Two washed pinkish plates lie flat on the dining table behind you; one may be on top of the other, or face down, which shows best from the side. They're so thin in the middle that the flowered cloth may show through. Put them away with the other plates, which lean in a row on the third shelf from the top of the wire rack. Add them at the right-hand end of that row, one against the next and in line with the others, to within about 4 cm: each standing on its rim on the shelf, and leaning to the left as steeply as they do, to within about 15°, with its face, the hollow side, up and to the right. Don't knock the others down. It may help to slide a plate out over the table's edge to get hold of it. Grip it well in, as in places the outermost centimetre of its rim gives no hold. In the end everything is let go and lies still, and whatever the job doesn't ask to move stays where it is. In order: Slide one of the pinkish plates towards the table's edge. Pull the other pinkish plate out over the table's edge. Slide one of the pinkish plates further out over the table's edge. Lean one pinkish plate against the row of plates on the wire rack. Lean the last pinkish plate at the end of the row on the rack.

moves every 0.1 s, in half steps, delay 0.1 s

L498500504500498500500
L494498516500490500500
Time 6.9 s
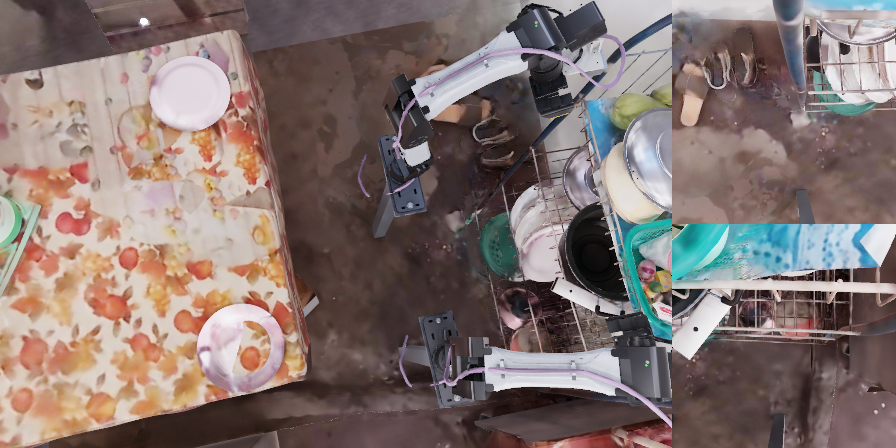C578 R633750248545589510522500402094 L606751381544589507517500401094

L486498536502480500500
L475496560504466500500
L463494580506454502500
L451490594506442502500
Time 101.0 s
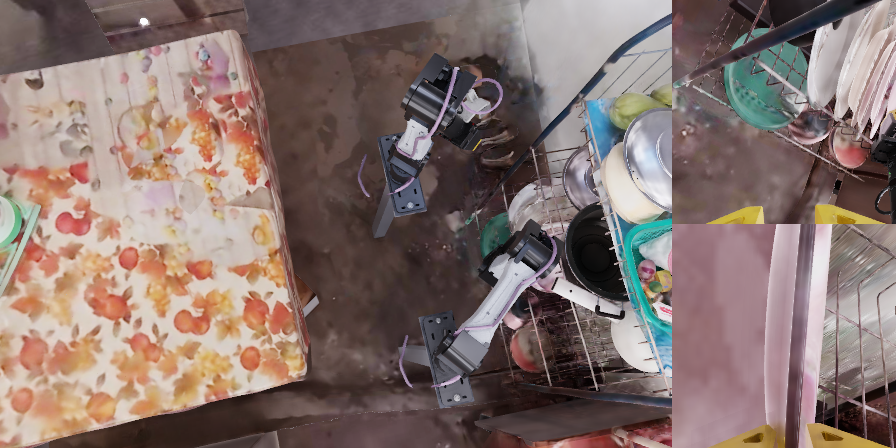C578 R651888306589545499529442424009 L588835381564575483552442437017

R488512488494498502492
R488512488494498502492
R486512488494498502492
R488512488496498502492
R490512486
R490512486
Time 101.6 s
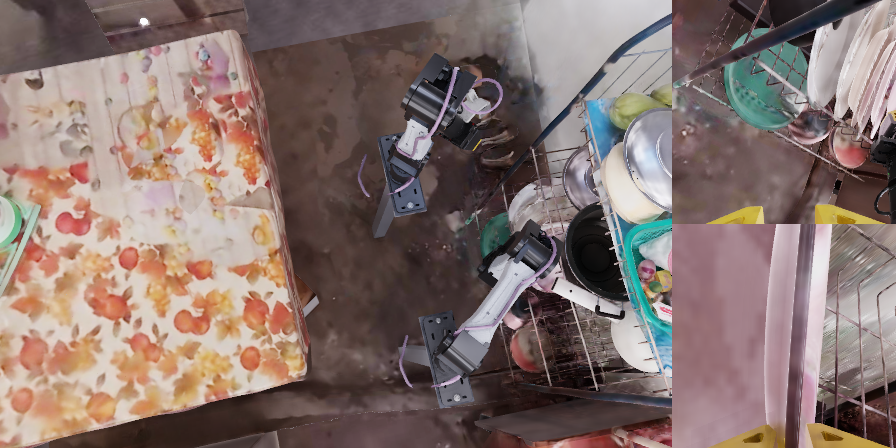C578 R651888306590544499529441424009 L588835381564575483552442437017

R490510490496500504492
R492510492496500504492
R494510492496500504492
R496510494
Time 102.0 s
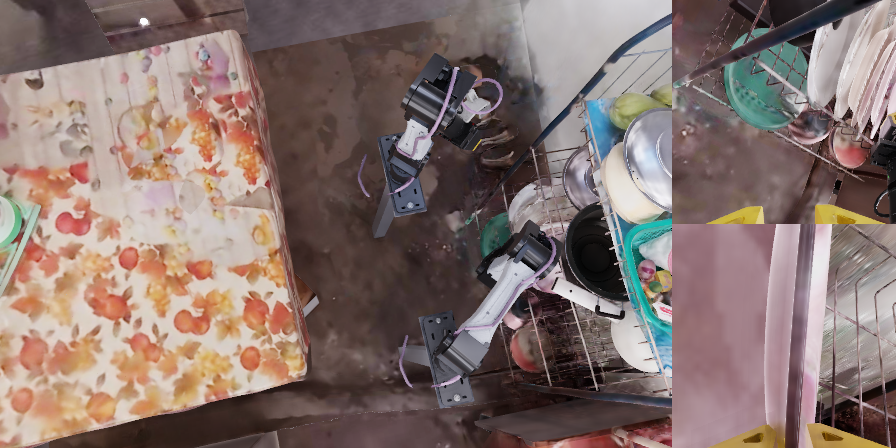C578 R651888305590544499529441425009 L588835381564575483552442437017

R494510494
R494508496
R496508496
R496508494
R496508494
R496508496
R494508496
R496508496
R496508496
R496508496
R496506498
R496506496
R502496506
R502496508
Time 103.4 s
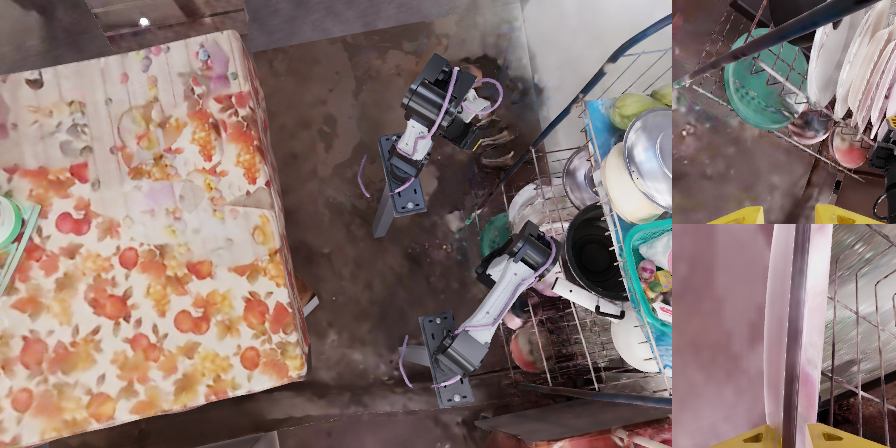C578 R650889304589545498529439426009 L588835381564575483552442437017

R502496508
R502498506
R502496506
R502496506
R502496504
R502496504
R502496504
R502496504
R502500506
R502504506500500500492
R502506508
R502510508498500498492
R502510506
R502508504
R502508502
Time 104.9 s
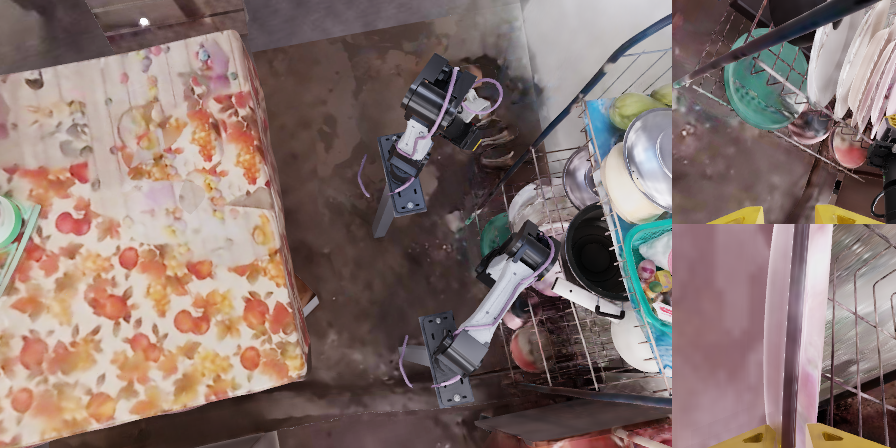C578 R650890304589545497528439426009 L588835381564575483552442437017

R500508504
R500508504
R500508504
R500506502
R500506504
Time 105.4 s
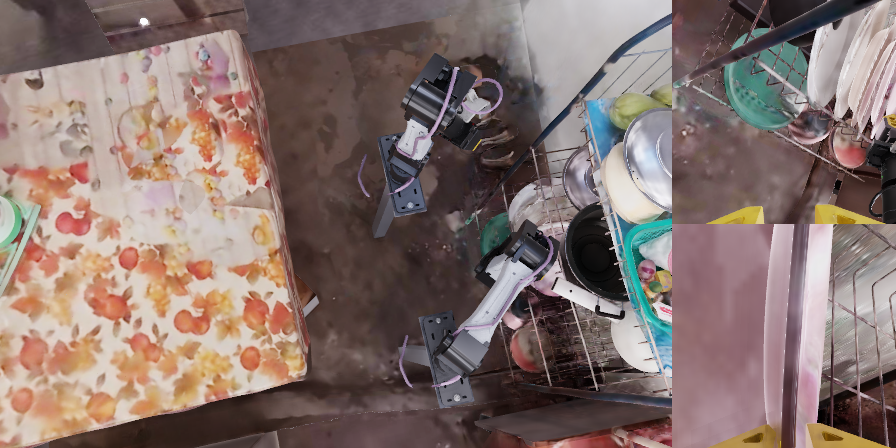C578 R650890304590544496527438427009 L588835381564575483552442437017

R500504504
R500504504
R500504504
R500504504
R500504504
R500504504
R500504504
R498504504
R498504504
R500504500500498502492
R500506496498498502492
R502508492496498502492
R502508490494498502492
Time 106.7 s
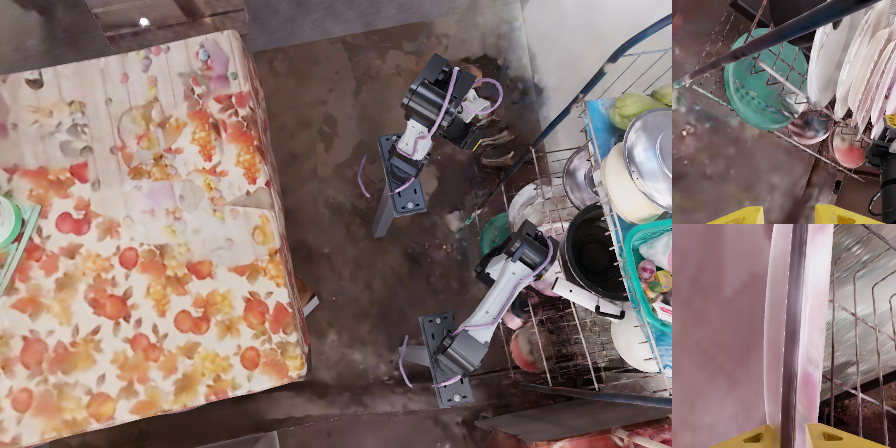C578 R650890305590544496528437427009 L588835381564575483552442437017

R502510486492498500492
R504510482490500500492
R504508482492500502492
R502506482494502502492
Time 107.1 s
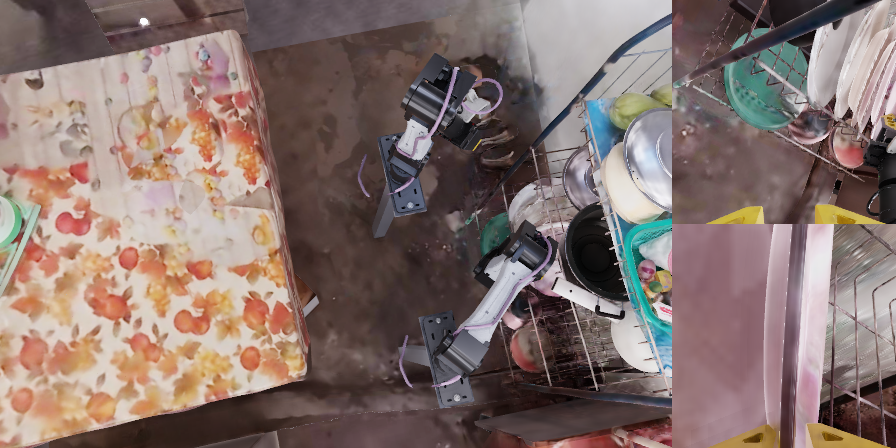C578 R650891305590543497528436429009 L588835381564575483552442437017

R502506482496504502492
R502506482
R502506482
R502506482
R502506482
R500506484
R498506486494502502492
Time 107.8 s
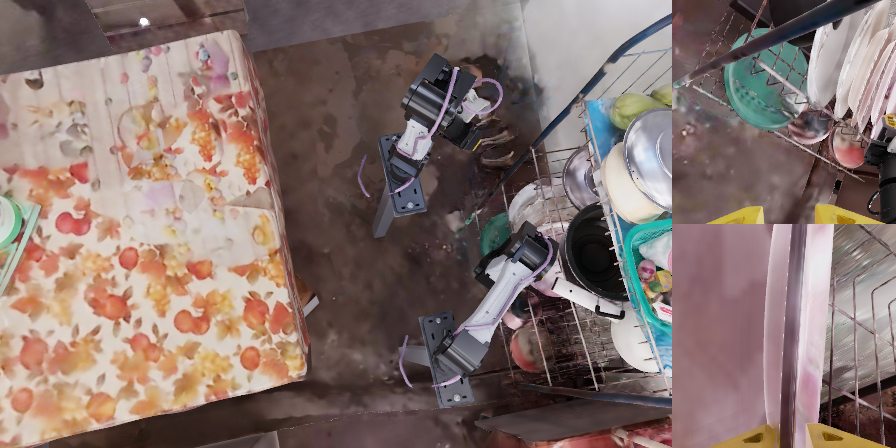C578 R651891304590543497528435429009 L588835381564575483552442437017

R496506488494502502492
R496506488494502502492
R496506488494502502492
R496506490
R496504492
R498504492
R498504494
R498504494
R498504494
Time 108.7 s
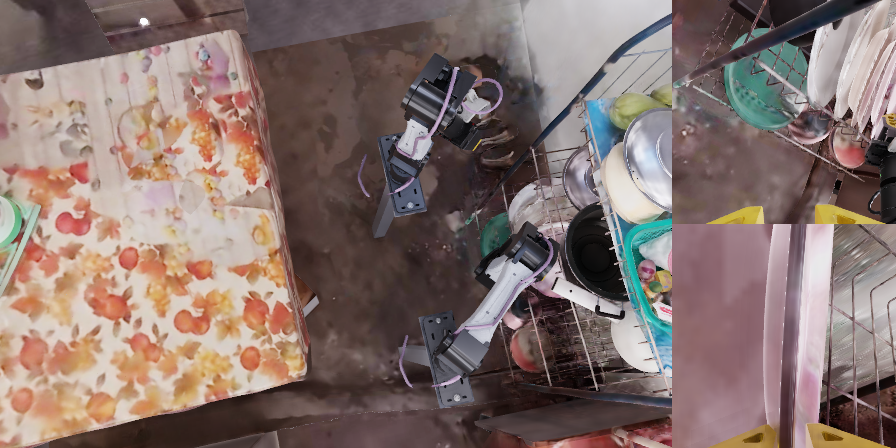C578 R651891304590543497528435429009 L588835381564575483552442437017

R498504496
R498502496
R498502496
R498502496
hold
R500502496
R500502496
hold
R498502496
R498502496
R500502496
R500502494
R500504492
R502504488
R502504488
R502504488
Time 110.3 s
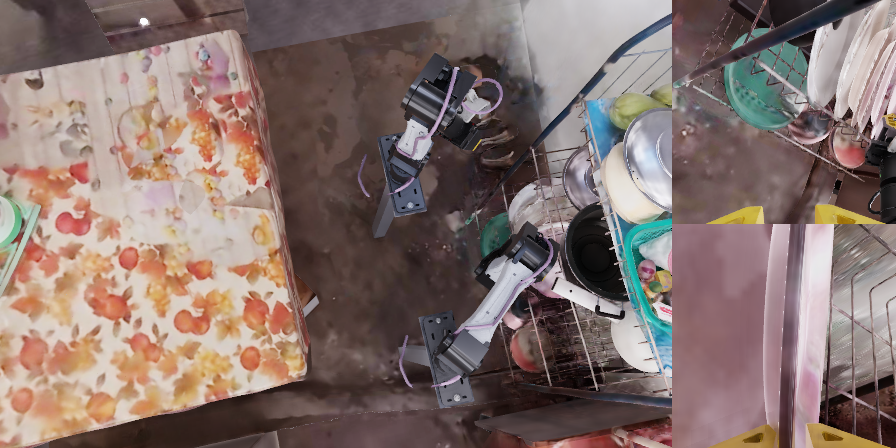C578 R651891304590543497528435430009 L588835381564575483552442437017

R502504490
R500502496
hold
hold
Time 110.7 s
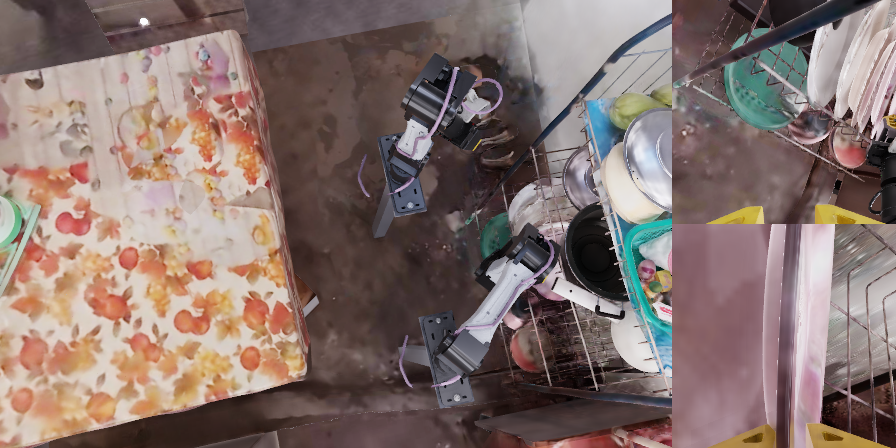C578 R651891302590543496528434431009 L588835381564575483552442437017

R498500498502500500514
R500500500502500500509
R500498500504500500506
R504492510
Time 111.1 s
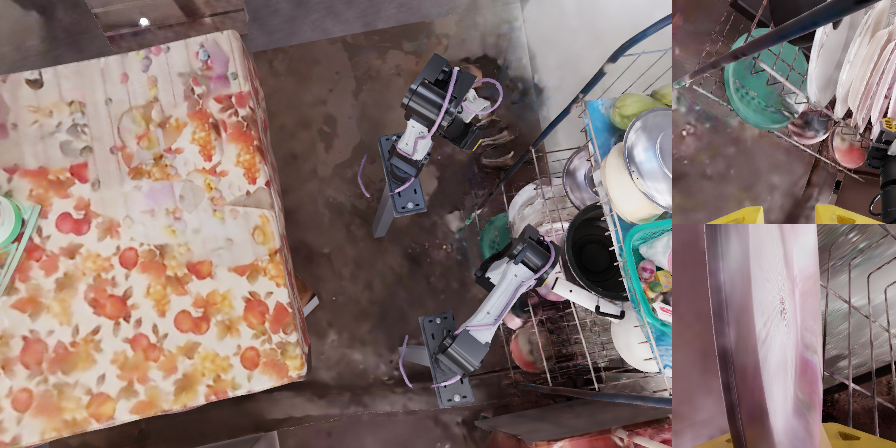C578 R651893300589544495528435430018 L587835381564575483552442437017

R502490512
R502492512
R502492512
R502492512
R502492512
R490488510
R480484510
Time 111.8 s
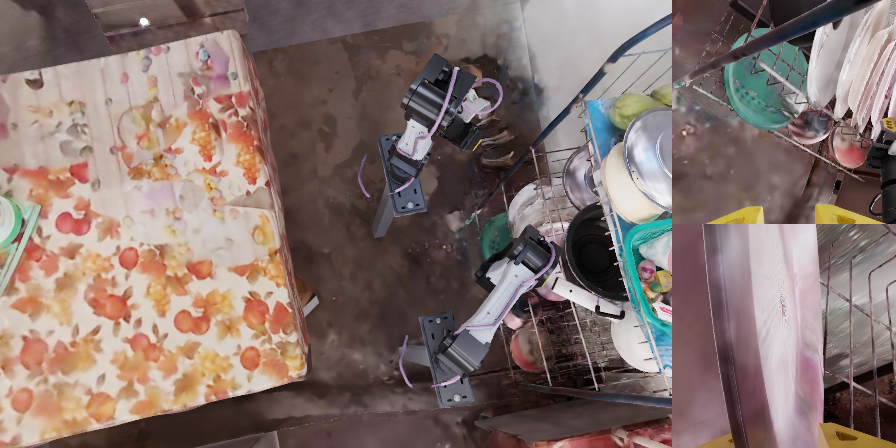C578 R651893300589545495528435430017 L587835381564575483552442437017

R472480506
R466478508
R466476512
R468474514504500496500
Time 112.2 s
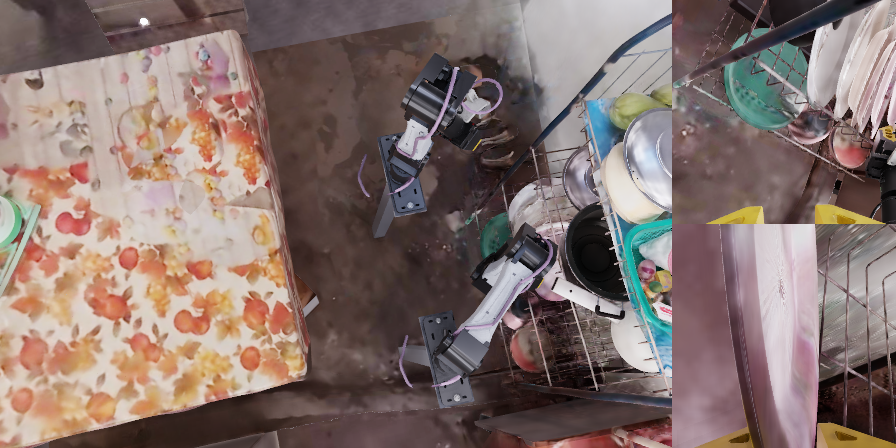C578 R646892299589545495530433432016 L587835381564575483552442437017

R466466518506502496500
R472446528514504490500
R462418538522508484500
R457390554528510478500
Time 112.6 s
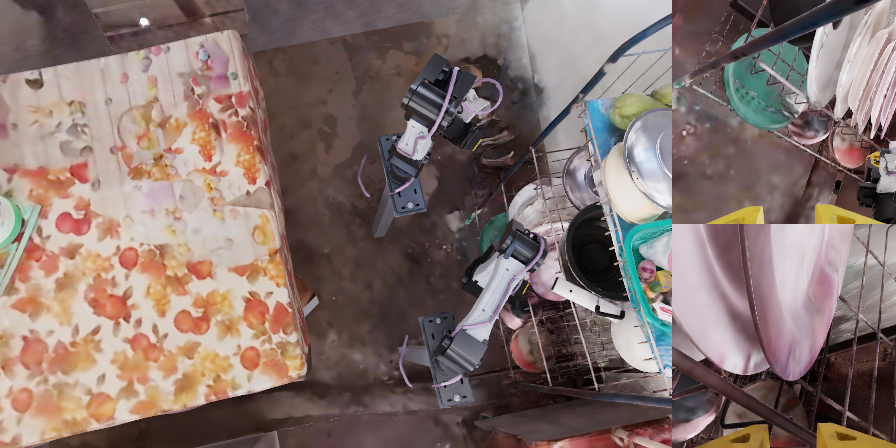C578 R634895294585553493539430440016 L587835381564575483552442437017

R471390562532510474500
R489404562534512474500
R502424548532514476500
R508434538528514480500
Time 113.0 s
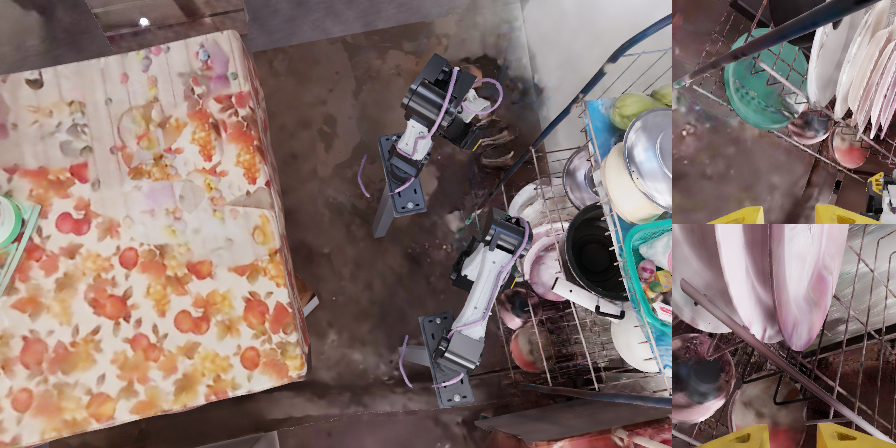C578 R625887298586551495539430441016 L587835381564575483552442437017

R508436538528514480500
R508438548528510480500
R511436554530508478500
R511438552530508480500
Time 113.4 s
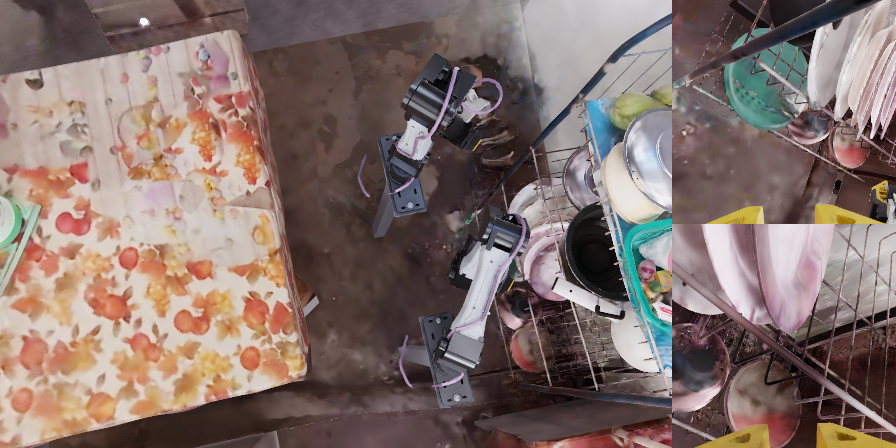C578 R622885296585551493537429440016 L587835381564575483552442437017

R510438550528508480500
R514442550528508480500
R521444552530508480500
R523446552530508480500
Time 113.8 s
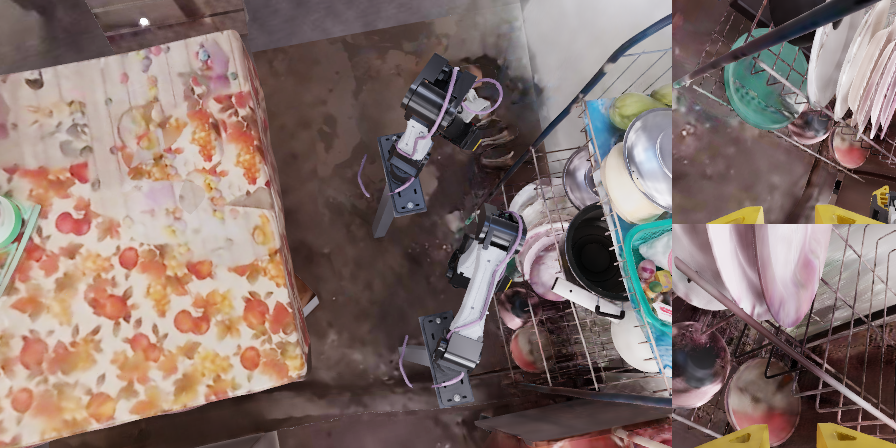C578 R620884296585551492537429440016 L587835381564575483552442437017

R525446552528508480500
R525446552528508480500
R525446554528506480500
R520452550526506482500
